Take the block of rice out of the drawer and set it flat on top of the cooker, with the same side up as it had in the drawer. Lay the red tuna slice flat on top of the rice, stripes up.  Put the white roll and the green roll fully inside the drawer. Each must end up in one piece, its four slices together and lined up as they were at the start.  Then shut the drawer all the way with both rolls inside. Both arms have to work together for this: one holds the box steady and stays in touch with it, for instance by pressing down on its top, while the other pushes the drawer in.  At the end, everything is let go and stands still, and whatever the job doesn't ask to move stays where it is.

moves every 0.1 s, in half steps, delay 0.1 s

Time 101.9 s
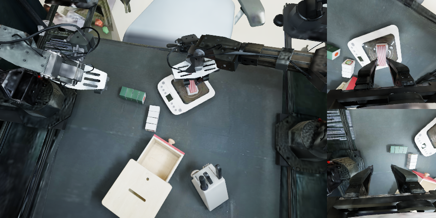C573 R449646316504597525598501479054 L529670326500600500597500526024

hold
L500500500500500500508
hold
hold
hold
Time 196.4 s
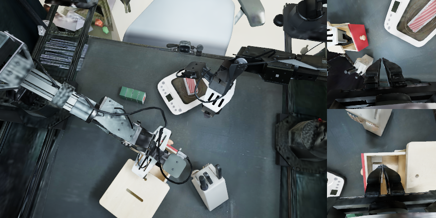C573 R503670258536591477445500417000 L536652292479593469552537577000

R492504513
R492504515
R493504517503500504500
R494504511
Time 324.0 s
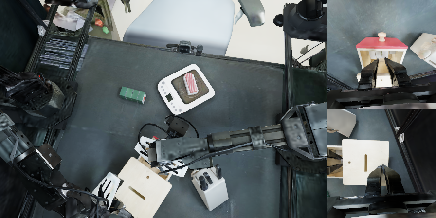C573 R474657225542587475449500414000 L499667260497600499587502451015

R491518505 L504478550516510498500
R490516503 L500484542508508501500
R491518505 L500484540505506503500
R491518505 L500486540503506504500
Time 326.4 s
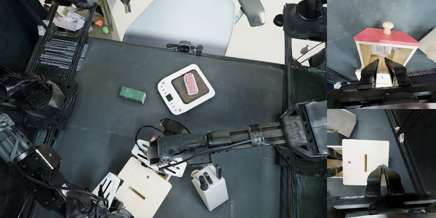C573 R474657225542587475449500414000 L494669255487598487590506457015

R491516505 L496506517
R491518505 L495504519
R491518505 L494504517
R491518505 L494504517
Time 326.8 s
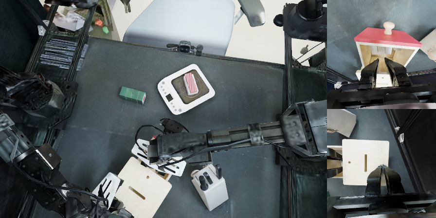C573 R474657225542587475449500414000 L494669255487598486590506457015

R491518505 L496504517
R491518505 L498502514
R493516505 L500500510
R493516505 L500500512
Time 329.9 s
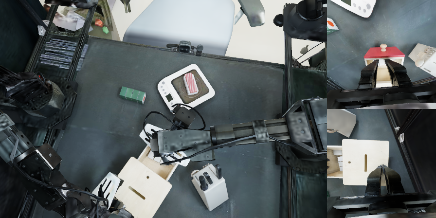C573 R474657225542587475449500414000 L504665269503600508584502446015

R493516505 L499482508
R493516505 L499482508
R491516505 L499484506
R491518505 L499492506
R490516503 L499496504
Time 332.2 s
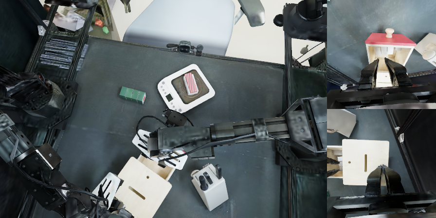C573 R474657225542587475449500414000 L495665261489599493588507453015

R493516505 L495534468492494501500
R491518505 L497534468492494501500
R491518505 L500532474494494499500
R491516505 L505530477495496497500
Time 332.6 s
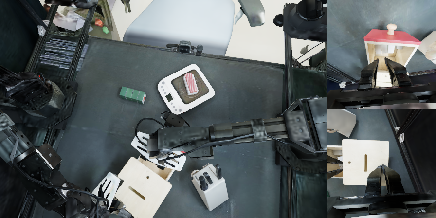C573 R474657225542587475449500414000 L494666259486598489589507454015

R490516503 L505528479
R491518505 L504526483
R491518505 L506526483
R491518505 L506526483
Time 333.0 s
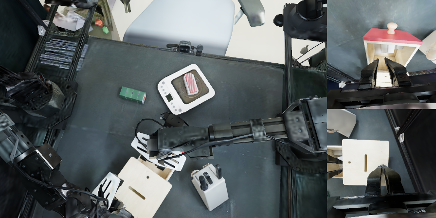C573 R474657225542587475449500414000 L494667259486598488589507455015

R491516505 L504518483
R493516505 L502510488
R493516505 L502506490
R493516505 L503502491
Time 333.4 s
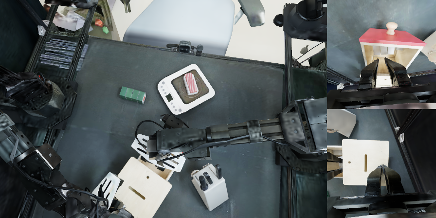C573 R474657225542587475449500414000 L494669258488598487589505455015

R491518505 L501502496
R490518503
R491518505
R493514505
R491518505
R490516503
R490518503
R491518505
R491518505
R491518505
R491518505 L498506498
R491518505 L498514500
R493516505 L500518500
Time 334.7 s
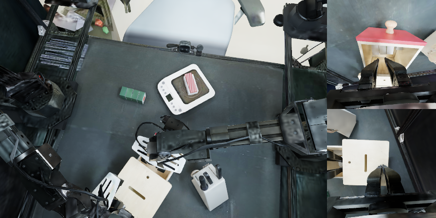C573 R474657225542587475449500414000 L494670257488598487589505455015

R491518505 L500518502
R491518505 L505518503502502498500
R491518505 L507516507504504497500
R490516503 L509512509505506495500
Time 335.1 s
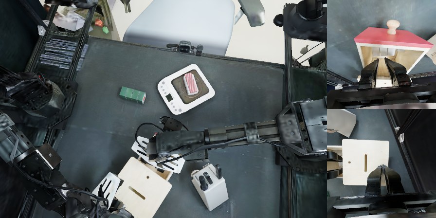C573 R474657225542587475449500414000 L494672257487598488589506456015

R491516505 L509508509507508493500
R490518503 L511508508509510493500
R491518505 L507504507509510493500
R491516505 L506500511509510493500
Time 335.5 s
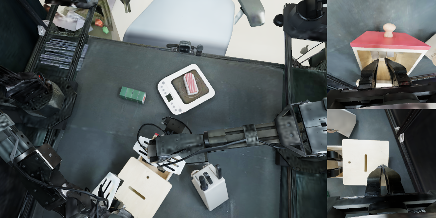C573 R474657225542587475449500414000 L495674258490599492588505452015

R491518505 L506502511509510493500
R493516505 L506500511509510495500
R491518505 L506502511511510492500
R493514505 L503498510507508495500
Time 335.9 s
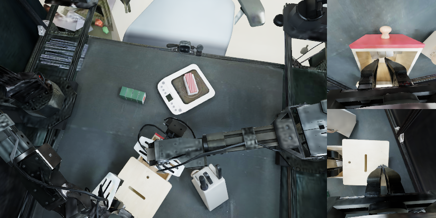C573 R474657225542587475449500414000 L496674259494600498585504448015

R491516505 L501500508504504497500
R491518505 L499500508
R491518505 L499500506
R493516505 L499500504
R491518505 L499500506
R493516505 L499500504
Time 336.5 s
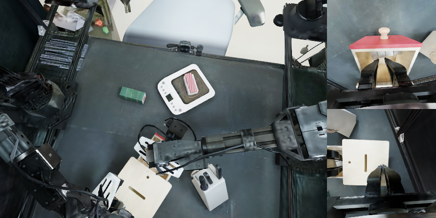C573 R474657225542587475449500414000 L497674259496600500584503446015

R493514505 L499498504
R491518505
R491518505
R493514505
R491518505
R491516505
R490518503
R493516505
R490516503
R490516503
R491518505
R491518505 L496500499500500502500
R491518505 L493500495499500506500
R491518505 L491500493502502510508
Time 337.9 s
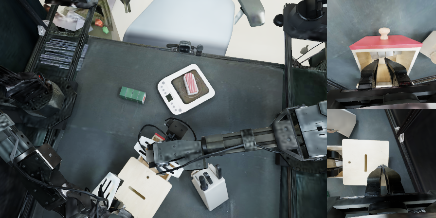C573 R474657225542587475449500414000 L497674260495600500584504446015

R491518505 L493502493504502512508
R490518503 L495500495504502512512
R491516505 L499500496504502512508
R491518505 L502500500503502508505
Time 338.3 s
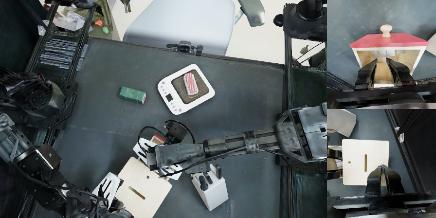C573 R474657225542587475449500414000 L494674259488599501582511444026

R491518505 L506500499
R491518505 L506500497
R491518505 L508500499
R491518505 L510500500
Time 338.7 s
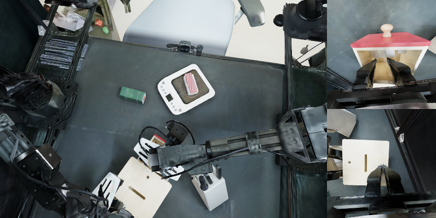C573 R474657225542587475449500414000 L493674259485599502581513444029

R491518505 L511500504504500497500
R491518505 L509500505505502495500
R491518505 L509498507505502495500
R493516505 L509498505505502495500
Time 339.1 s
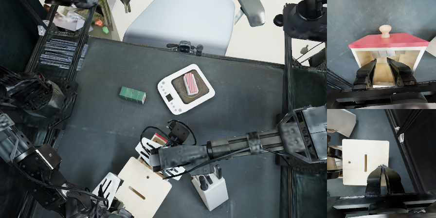C573 R474657225542587475449500414000 L495675260487599505581514443029

R493516505 L507498503
R491518505 L507498505504502497500
R490518503 L507498503504502497500
R490516503 L507500505505502495500
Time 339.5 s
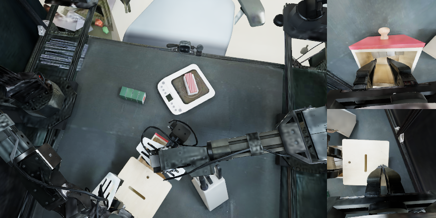C573 R474657225542587475449500414000 L496675261488599507581514443030

R491518505 L509500505505500495500
R491518505 L507498503505500495500
R493516505 L506498501505500495500
R491518505
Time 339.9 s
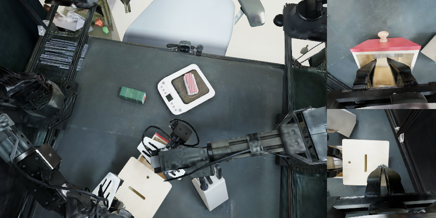C573 R474657225542587475449500414000 L498675262491599510581513443030

R491518505 L499498496
R491516505 L497500496
R493516505 L497500494
R491518505 L495500497
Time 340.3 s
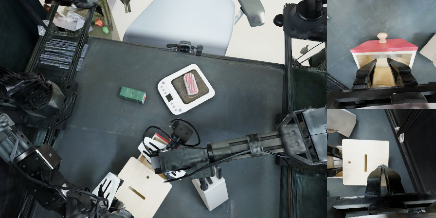C573 R474657225542587475449500414000 L498675262492599511581513443030

R491518505 L495500497
R493516505 L497500496
R491518505
R491518505
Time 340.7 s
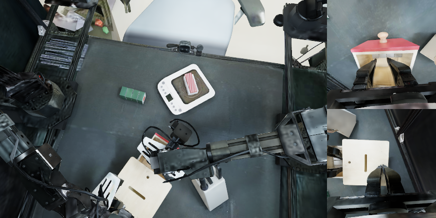C573 R474657225542587475449500414000 L498675262492599511581513443030

R491518505
R491518505
R493516505
R491516505
R491518505
R491518505
R491518505
R491518505
R490516503
R490516503 L497500494
R491518505 L495500491
R491518505 L496502488
R491518505 L499502492
R491518505 L502504498
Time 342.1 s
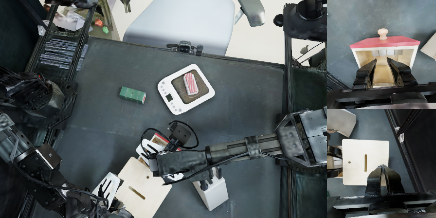C573 R474657225542587475449500414000 L497674260492599511581513443030

R490516503
R493516505
R493516505
R491518505
R491518505
R493516505
R491518505
R493516505
R491518505
R493514505
R493514505
R491518505
R491518505 L500482500
R491518505 L500466502
R493516505 L500448502
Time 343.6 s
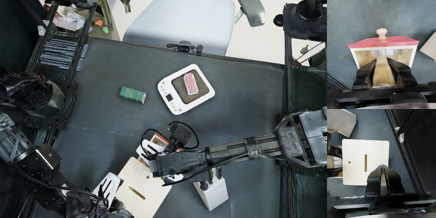C573 R474657225542587475449500414000 L497674260493599512581512443030

R493514505 L498434502
R491518505 L499412504499498506500
R491518505 L499398504499498506500
R491504505 L504394514497494507500
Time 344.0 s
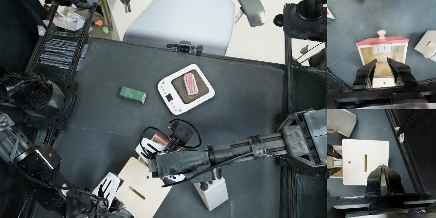C573 R474657225542587475449500414000 L498666261495599512581511442030

R491490505 L510396523497490509500
R491490505505500503500 L508416527499492508500
R487474506 L516438536498480510495
R484456504 L527456542498466510495
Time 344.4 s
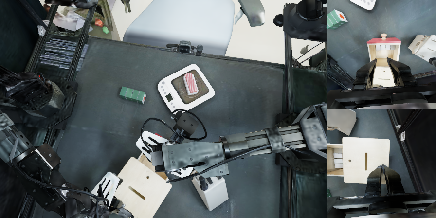C573 R473657226540589478450501414000 L500653263492599511584512447029

R474436516498502500514 L532468548498462510493
R470418527496502499507 L534478549497466509500
R472426529 L528484536497474507500
R475450548498500500504 L525488533497476507500
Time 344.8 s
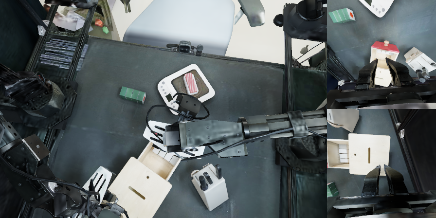C573 R469649230539590479450501413007 L505649270486599506593515467022

R478470566500498502507 L525486531497474507500
R482476580500496502500 L527486534499474508500
R493480560 L520488525499484506500
R493484560500496502509 L520490523499482506493
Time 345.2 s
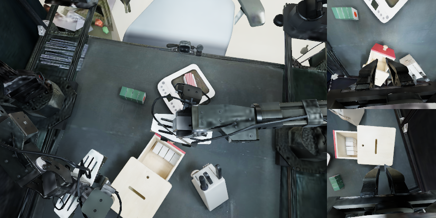C573 R465645241537591480451501413012 L509648275483598503597517481022

R488488569501496504509 L522492525499476506493
R486484583501494504506 L527490528499474506500
R491488560 L518490524499484506500
R491490560500496502509 L521494521497484505500
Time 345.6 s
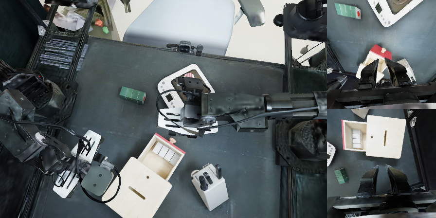C573 R463644252535592482454500411021 L512647279480598499598520495015

R490492568501496504509 L525496518497478507500
R488492583501494504505 L530494524497474507500
R493494562501494504500 L521494519499482506500
R495498559502496502508 L522496515499482504495
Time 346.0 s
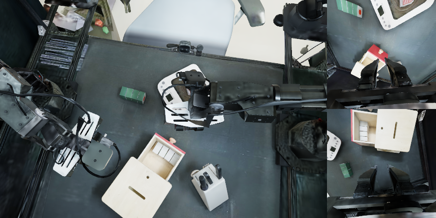C573 R461643264534593484456500410029 L516647282479598495597522508015

R496502567503496504508 L526498512499478506495
R500502583503494504505 L529498516499474506500
R501500561501494504500 L522498515499484504500
R505506560501494504508 L522498513499484504500
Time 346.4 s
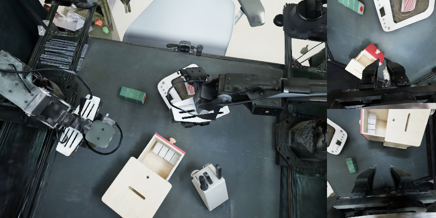C573 R460644276532594486459501409037 L520647284477597491595524521011

R506512566501496504507 L528502510499478506500
R512514581501494504500 L532504511497474507500
R509510559501494504500 L524500509497482507500
R509510557501494504507 L524502509499484504500
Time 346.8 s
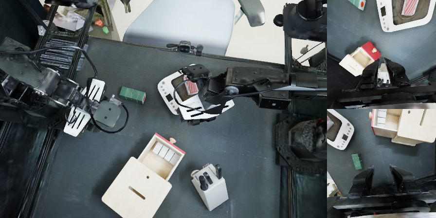C573 R462646287530595488461500408044 L524647285477596487590526534011

R509512561501498504507 L527502506499478506500
R514516579501494504500 L531504507499474506500
R511514557501494504500 L525504506497484505500
R510516555501494504507 L523504507497484505500
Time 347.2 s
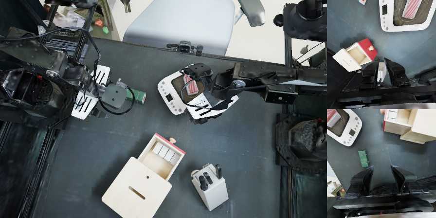C573 R464647299528595489463501407050 L528648286476596483584529546011

R513518561501498504507 L529506504499478504500
R516522578501494506500 L533506507499474504500
R511518557501494504500 L525504504497482505500
R513526549 L527504504497482505495
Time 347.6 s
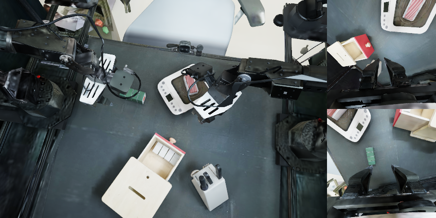C573 R465651310526596491465501406057 L533649287477595479577531556011

R517534544500500500500 L531506503497480505495
R516542550 L531504505499478504500
R512534541498496502500 L525504504497484505500
R508530529 L525506502497484505500
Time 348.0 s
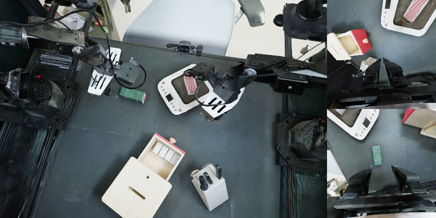C573 R468656317525596491465501406057 L537649288478594476568533565002

R507530521 L525506502496482503500
R507528517 L525506504498484502500
R504524514 L521506503498486502500
R504518512 L516504502498488502500
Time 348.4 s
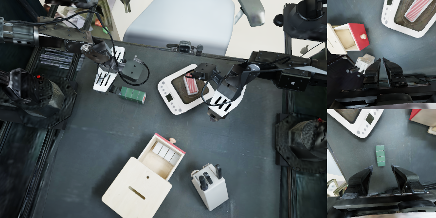C573 R469661321525596491466500406057 L541650289479594472560535572002

R503514508 L514504500498492502500
R501508506 L514504502498492502496
R501506504 L516504502496488503500
L521506503496486503500
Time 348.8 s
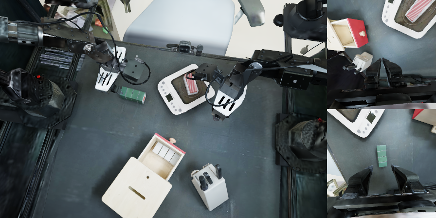C573 R469663322525596491466500406057 L543650289480593471555535576000

L516506502498490502500
L510504498
L506504497
L504504497
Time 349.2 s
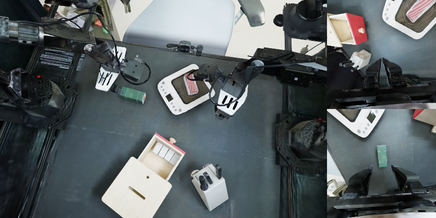C573 R469663322525596491466500406057 L545650290481593469550536578000

L504504497
L504502497
hold
hold
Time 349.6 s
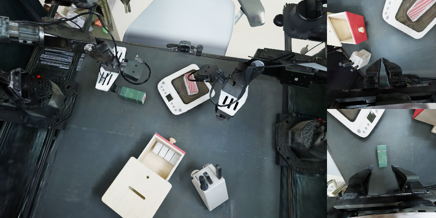C573 R469663322525596491466500406057 L545651289481593469550537579000

hold
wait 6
R507516495500496500500
R513534490500492500500
R516542487500492500505
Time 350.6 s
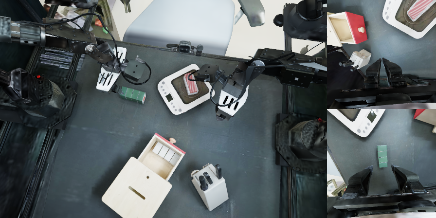C573 R470665323525596491468499405057 L545651289480593469550537578000

R516540485500494500505
R510526488
R509522491
R507522491
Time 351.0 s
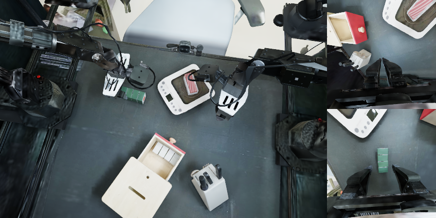C573 R472671321525596492471500404062 L545651289480593469550537578000

R507518493
R507516491
R505516491
R505514491
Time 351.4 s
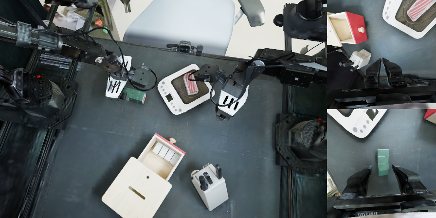C573 R473674321525596492472499404062 L545651289480593469550537578000

R505512493
R505514493
R505514493
R503508493
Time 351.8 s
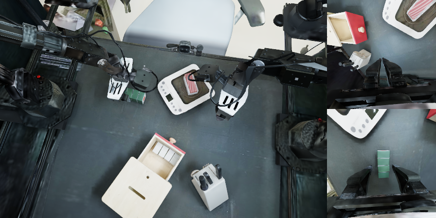C573 R474677321525596492472499404062 L545651289480593469550537578000

R501502494
R501500492
R501498494
R501498494
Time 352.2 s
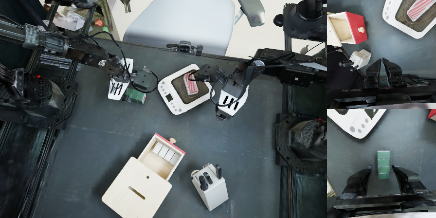C573 R474678321525596492472499404062 L545651289480593469550537578000

R501498494
hold
hold
hold
